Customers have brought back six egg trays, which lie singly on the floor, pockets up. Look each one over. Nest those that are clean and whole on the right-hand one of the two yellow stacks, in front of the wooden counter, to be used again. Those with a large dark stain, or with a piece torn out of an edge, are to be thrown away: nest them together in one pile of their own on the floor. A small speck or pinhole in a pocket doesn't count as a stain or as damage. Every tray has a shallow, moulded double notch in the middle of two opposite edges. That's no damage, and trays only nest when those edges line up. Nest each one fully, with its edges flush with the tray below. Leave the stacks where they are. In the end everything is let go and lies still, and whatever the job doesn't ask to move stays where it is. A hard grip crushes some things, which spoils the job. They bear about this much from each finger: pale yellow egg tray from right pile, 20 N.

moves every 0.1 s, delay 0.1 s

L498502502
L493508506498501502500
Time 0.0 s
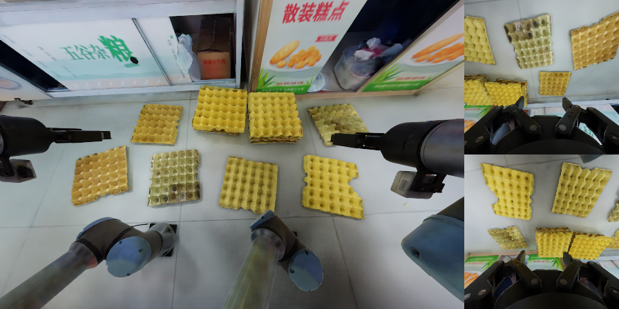C571 R575581290503586551400500505087 L394584295503587549400501506088

L485518512496502505500
L476529518494504508500
L466538522492505509500
L455547523490506509500
L445556521488506509500
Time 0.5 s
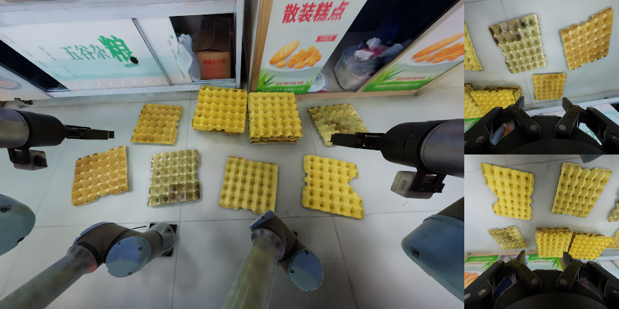C571 R575581290503586551400500505087 L379600304495592539401489513088

L437564516487507508500
L430571509486508507500
L425575499485509505500
L423578489485509503500
L423579479485509500500
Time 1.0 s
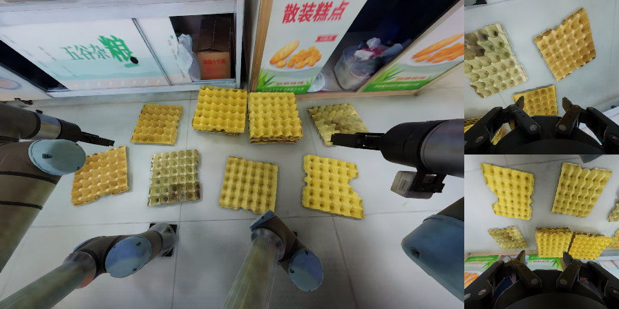C571 R575581290503586551400500505087 L347632305491598519405486529088

L427577471487509498500
L434574464488509497500
L444568461490508496500
L454560460492507496500
L463549464494505495500
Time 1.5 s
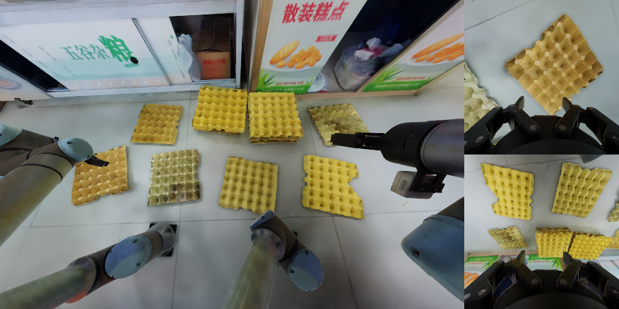C571 R575581290503586551400500505087 L322661291497600504409495541088

L474537471496504496500
L485523482497502497500
L494510492
L498503497
hold
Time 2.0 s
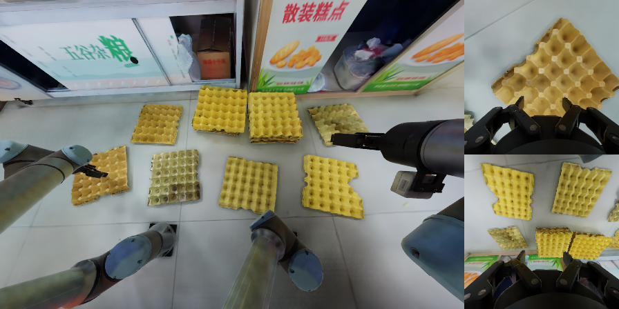C571 R575581290503586551400500505087 L315671283500600500411500545088

hold
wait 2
L501506499500500500460
L502510499500500500460
L502509499500500500460
L502509499500500500471
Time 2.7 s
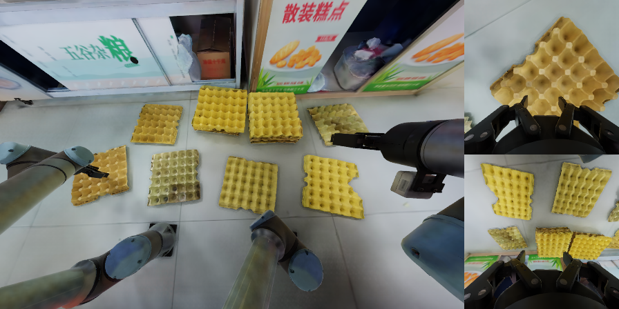C571 R575581290503586551400500505087 L315673283500600500411500545057

L501510499500500500487
L501509499
L501508500
L501508500
L501507500
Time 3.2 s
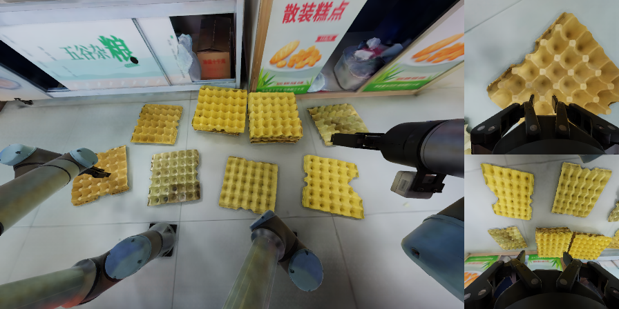C571 R575581290503586551400500505087 L315677282500600500411500545044

L501506500
L501506500
L501507500
L500505500500500500460
L500503500500500500460
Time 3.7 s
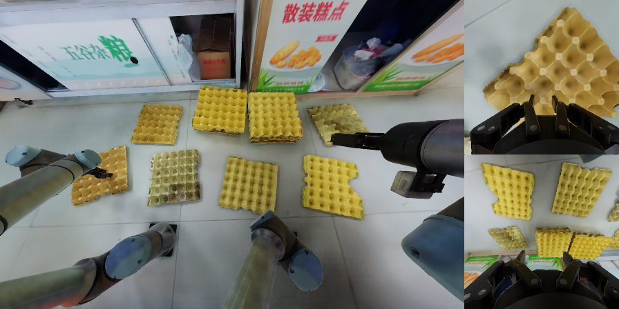C571 R575581290503586551400500505087 L315679282500600500411500545036

L500502500500500500460
L501501500500500500472
L501501500500500500487
L501501500500500500487
L501496500500500500487
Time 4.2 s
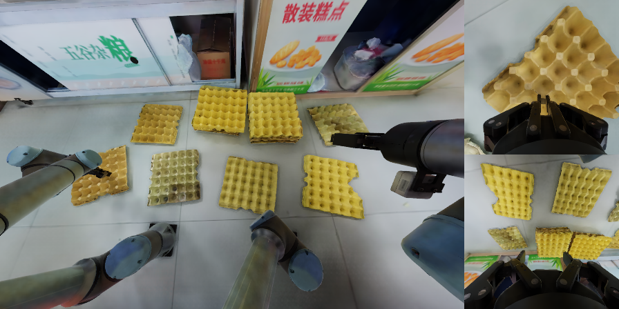C571 R575581290503586551400500505087 L315679282500600500411501545014

L501491500
L501486500
L500485501
L500490501
L500495501
hold
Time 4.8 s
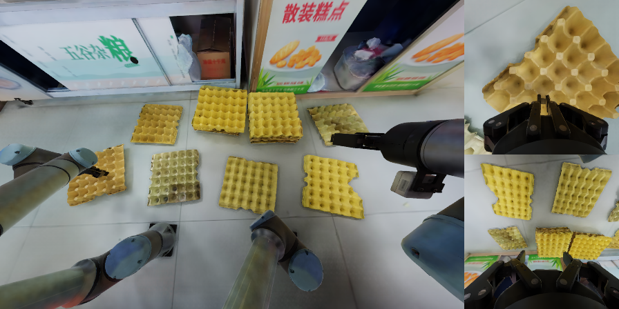C571 R575581290503586551400500505087 L315675282501600500411501545014

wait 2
L508492500500505500490
L530474499500517500490
L557454495500531500490
L573445488501540500490
L569451482501539500490
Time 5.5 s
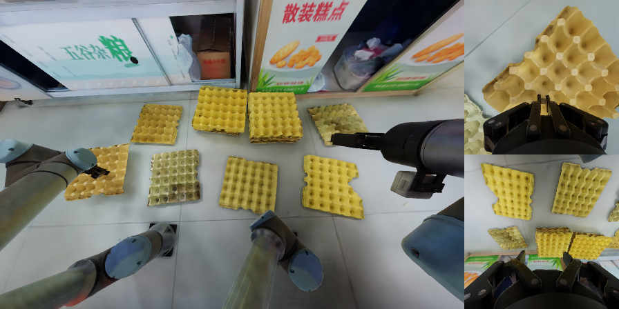C571 R575581290503586551400500505087 L335659280500600500433500574014

L548469483500528500490
L522486490500514500490
L505498497500504500490
hold
hold
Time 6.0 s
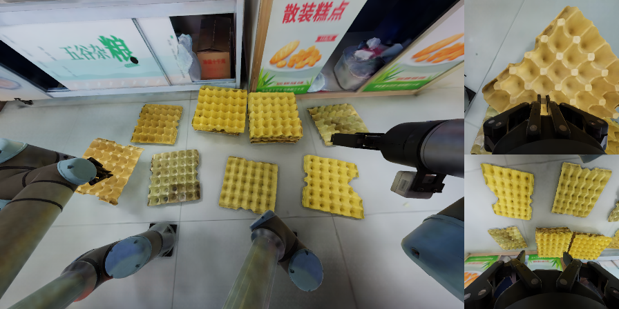C571 R575581290503586551400500505087 L344654277500600501448500586014

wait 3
L502498505499502500490
L509493522499506500490
L520485546500514500490
L535479570500522500490
L553474588500529500490
L574471601500534500490
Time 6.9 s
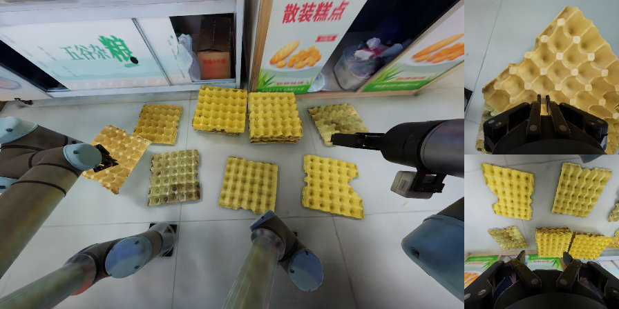C571 R575581290503586551400500505087 L355647299500600500470500595014

L597470606500538500490
L621471605500541500490
L585482565500527500490
L599484557500528500490
L623484552500532500490
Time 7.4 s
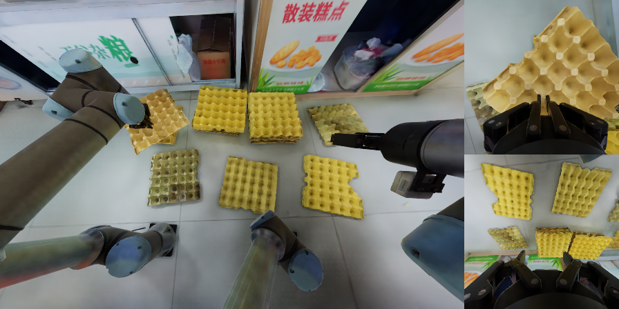C571 R575581290503586551400500505087 L403635340500600500527500596014

L612485548500529500490
L615489532500528500490
L631491521500530500490
L619491517500527500490
L611495502500525500490
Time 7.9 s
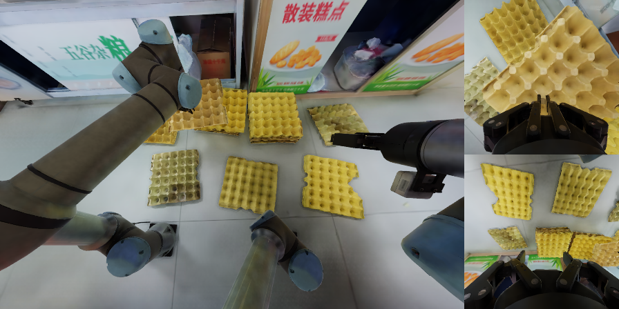C571 R575581290503586551400500505087 L458631353500600500566500575014

L616496492500526500490
L605496493500523500490
L588498485500519501490
L581499480500518501490
L594499475500521500490
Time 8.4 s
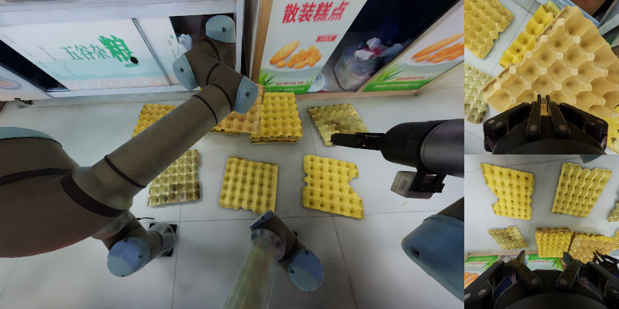C571 R575581290503586551400500505087 L500629348500600500587500550014

L556501482500513500490
L524500492500505500490
L506500498
hold
hold
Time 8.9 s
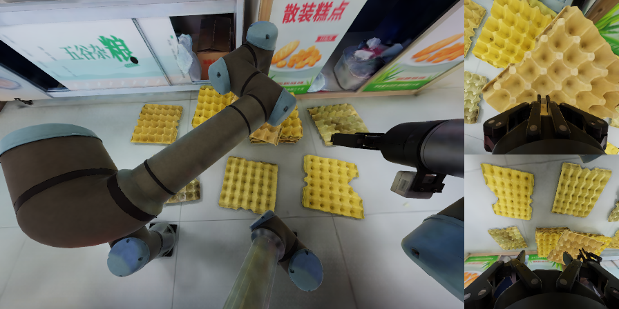C571 R575581290503586551400500505087 L514630344500600500591500540014

hold
L504500502
L516501508500496500490
L533504515500491500490
L548508520500486500490
L556513521500484500490
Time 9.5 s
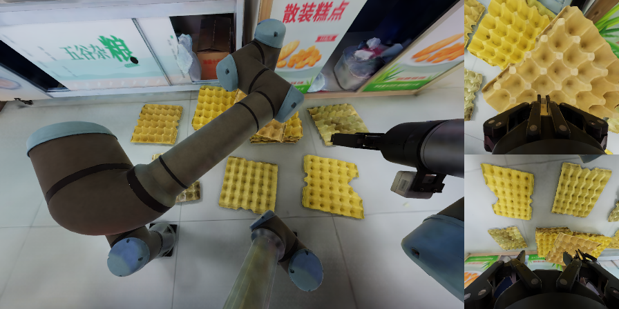C571 R575581290503586551400500505087 L526631349500600500586500551014

L558517519500483500490
L555520516500483500490
L547521511500484500490
L537519507500487500490
L523513503500492500490
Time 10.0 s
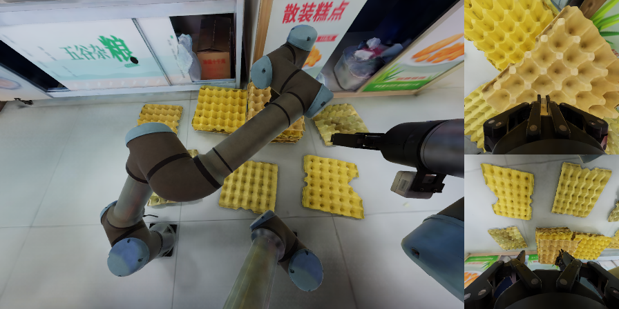C571 R575581290503586551400500505087 L547639355500600500571500570014

L511506501500496500490
L502502500
hold
hold
hold
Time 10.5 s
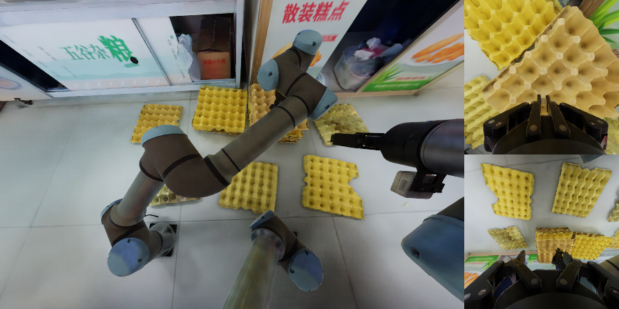C571 R575581290503586551400500505087 L549641356500600500570500572014

L500503500
L500507501
L500511501
L500512500
L500513500
L500512500
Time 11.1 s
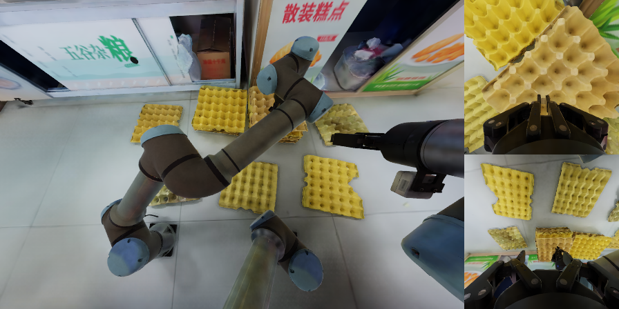C571 R575581290503586551400500505087 L549646356500600500570501572014

L500512500
L500512500
L500507500
L500505500
L500505500
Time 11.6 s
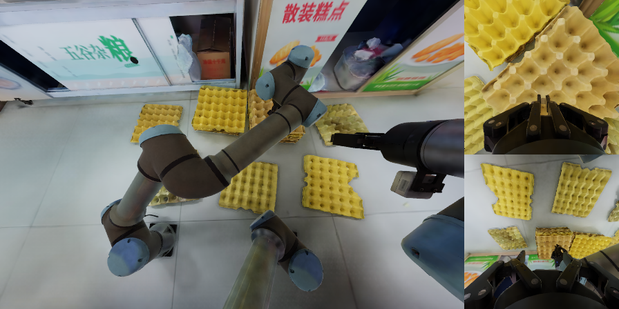C571 R575581290503586551400500505087 L549651356500600500570501572014

L500504500
L500502501
L500501500500500500531
L500500501500500499531
L500501500500500499531
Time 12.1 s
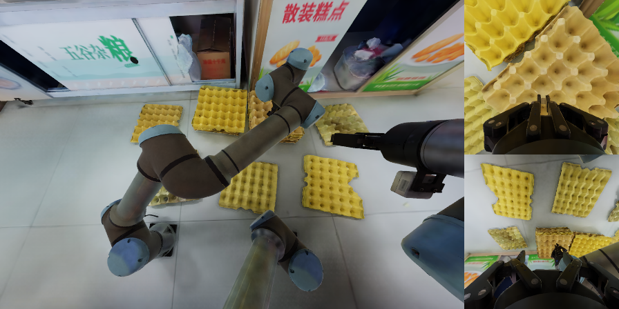C571 R575581290503586551400500505087 L549653356500600500570500572028

L500500500500500500522
L500493500500500500510
L501488500
L501487500
L500486500
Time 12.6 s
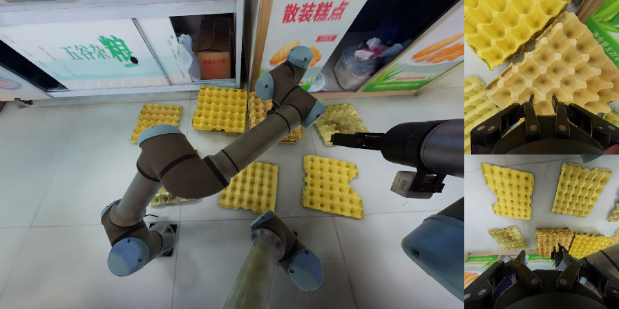C571 R575581290503586551400500505087 L549649356500600500570500572044

L500487500
L500487500
L501489501
L500497500
hold
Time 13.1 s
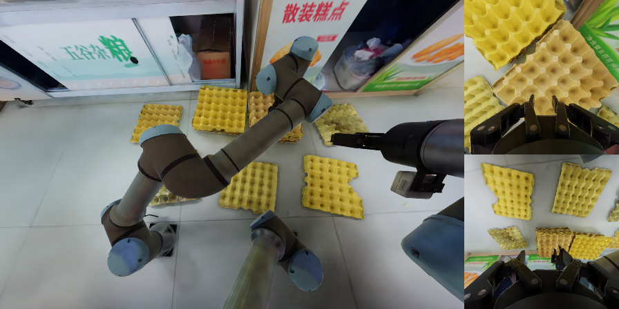C571 R575581290503586551400500505087 L549645356500600500570500572044

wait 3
L491500506
L465499522
L426497542500502500500
L387495557
L356496560500503500500
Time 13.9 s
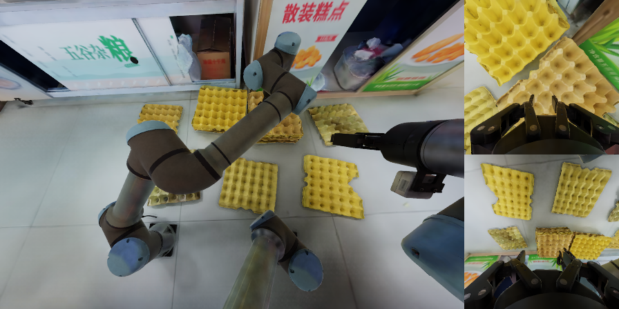C571 R575581290503586551400500505087 L527645368500600499571501570044

L400497538
L388498530
L369499522501502500500
L381499519
L387500506
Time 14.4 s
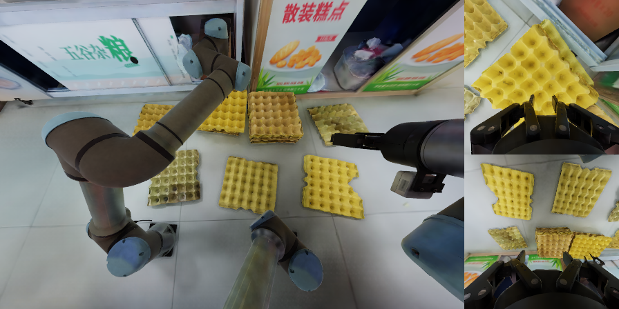C571 R575581290503586551400500505087 L468645383500600500573501568044

L384503496500501500500
L396503495
L418501489
L431502487500501499500
L429503485
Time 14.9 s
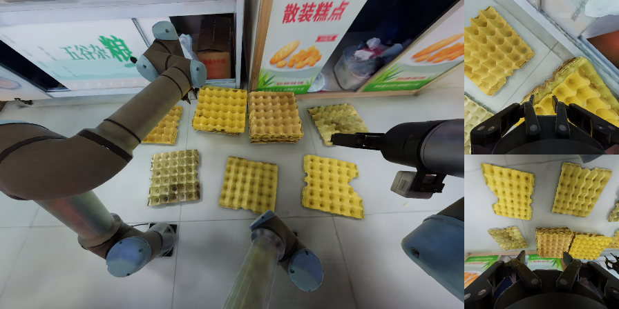C571 R575581290503586551400500505087 L424647379500600499574501567044

L470500493
L493499498
hold
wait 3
L481506498
L435526491
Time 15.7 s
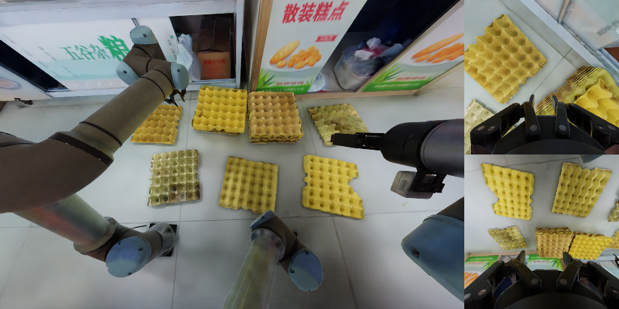C571 R575581290503586551400500505087 L415648378501600499574500567044

L380549475
L405539477
L399541464
L404540456
L415535459
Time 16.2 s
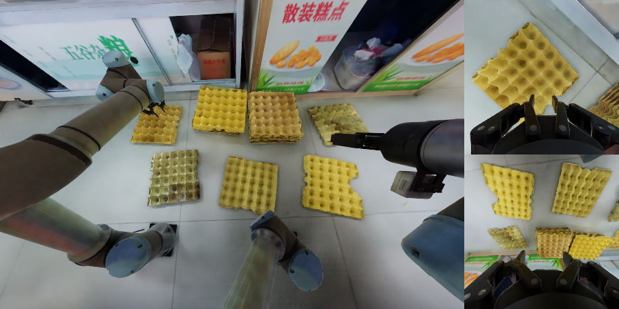C571 R575581290503586551400500505087 L371666364501600499574500567044

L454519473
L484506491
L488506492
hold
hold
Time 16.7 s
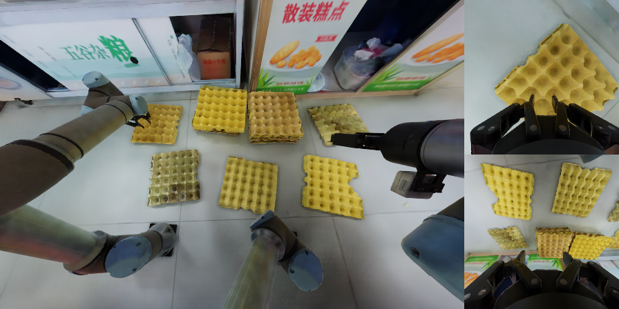C571 R575581290503586551400500505087 L360671358501600499574500567044

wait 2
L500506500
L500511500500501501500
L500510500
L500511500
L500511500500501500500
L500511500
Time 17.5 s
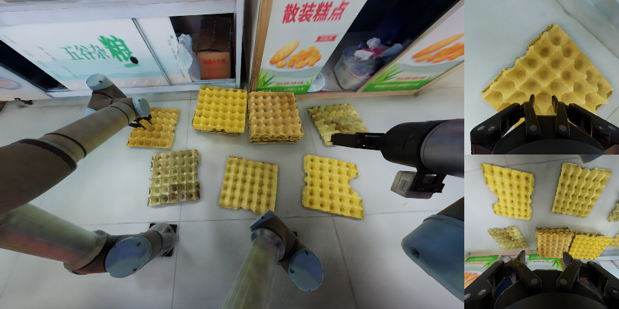C571 R575581290503586551400500505087 L360675358500600500575500566044

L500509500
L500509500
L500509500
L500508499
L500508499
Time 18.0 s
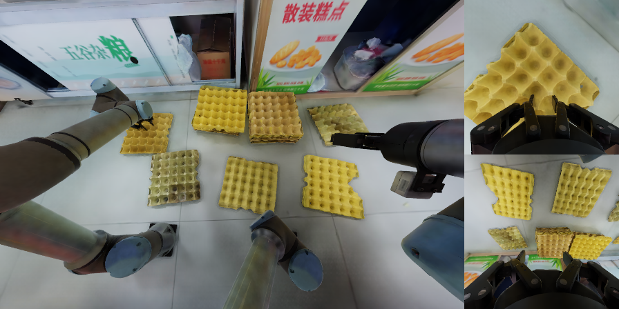C571 R575581290503586551400500505087 L360678358500600500575500566044

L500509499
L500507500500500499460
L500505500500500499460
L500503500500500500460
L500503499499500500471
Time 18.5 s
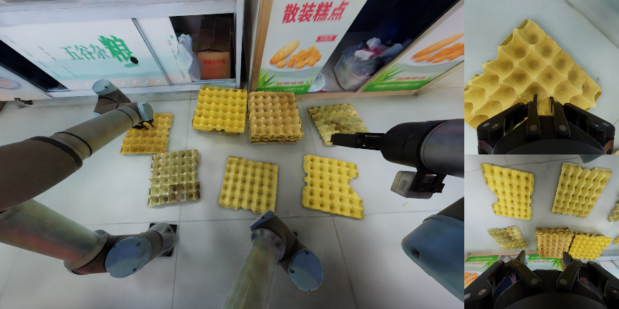C571 R575581290503586551400500505087 L360680358500600500575500566013

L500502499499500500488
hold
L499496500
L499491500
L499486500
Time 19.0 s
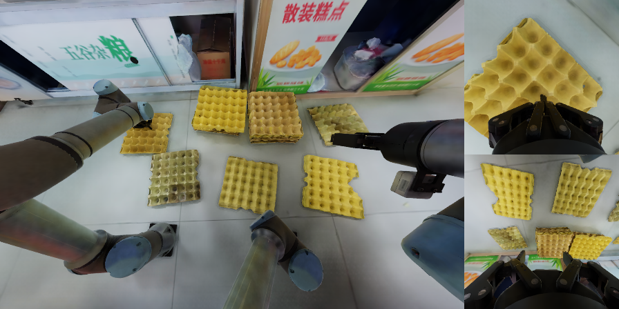C571 R575581290503586551400500505087 L360679358500600499575500566000

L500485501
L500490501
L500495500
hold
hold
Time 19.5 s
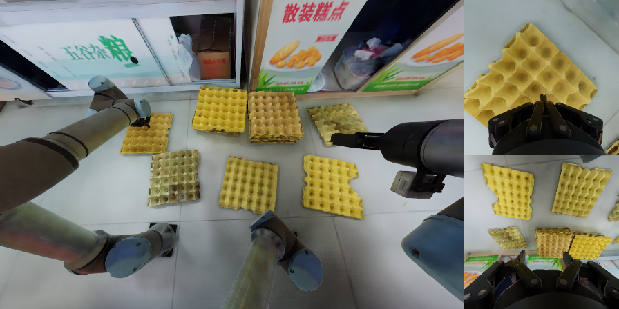C571 R575581290503586551400500505087 L360675358500600499575500566000

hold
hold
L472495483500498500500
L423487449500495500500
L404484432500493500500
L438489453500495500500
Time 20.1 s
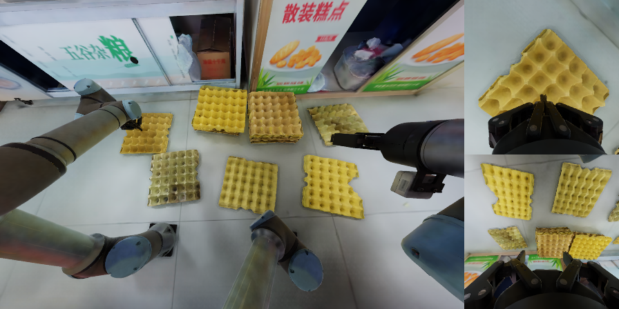C571 R575581290503586551400500505087 L339672344501600499572500570000

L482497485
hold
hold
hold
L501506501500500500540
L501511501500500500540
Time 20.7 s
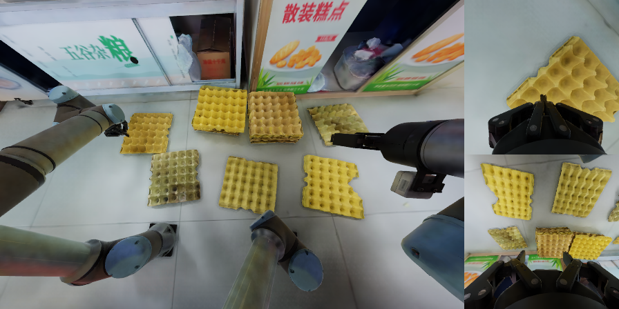C571 R575581290503586551400500505087 L335672340500600499571500571007

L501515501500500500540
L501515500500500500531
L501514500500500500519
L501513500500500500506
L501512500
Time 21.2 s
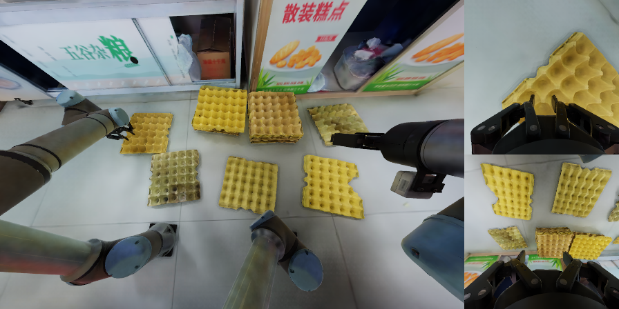C571 R575581290503586551400500505087 L335677340500600500571500571044

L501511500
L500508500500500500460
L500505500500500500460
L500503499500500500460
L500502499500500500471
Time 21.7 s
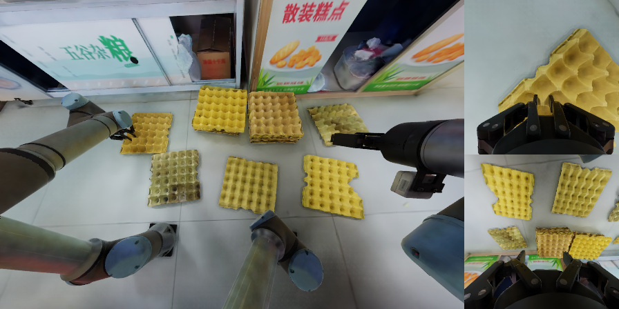C571 R575581290503586551400500505087 L335680340500600500571500571014

L500501500500500500487
L500501500500500500487
L500496500500500500487
L500491500
L500486499
L500485500
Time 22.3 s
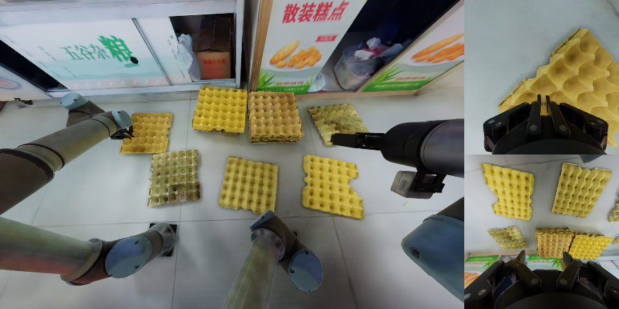C571 R575581290503586551400500505087 L335678340500600500571500571014

L500485501
L499485501
L499485501
L500485500
L500485501
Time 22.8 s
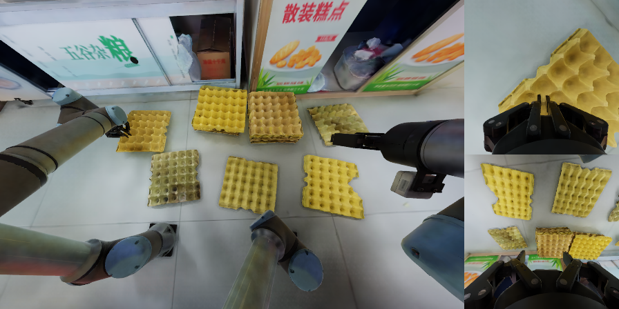C571 R575581290503586551400500505087 L335671340500600500571500571014

L500484501
L499490501
L500495500
hold
hold
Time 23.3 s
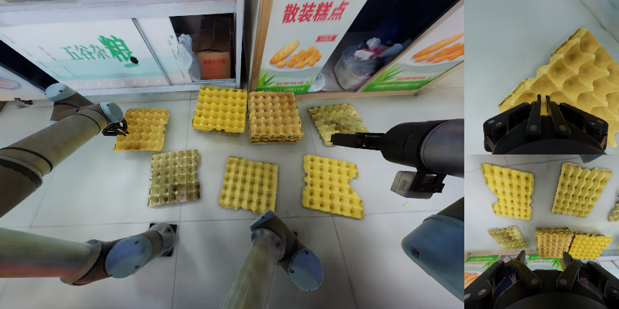C571 R575581290503586551400500505087 L335668340500600500571500571014

L515487502500501500490
L552456503500503500490
L596420498500505500490
L621401484500506500490
L581433484500504500490
L567445477500504500490
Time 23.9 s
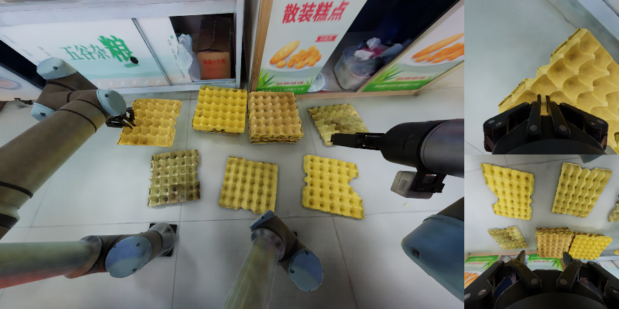C571 R575581290503586551400500505087 L372638337500600500575500566014

L544464480
L538469483
L508493495
hold
hold
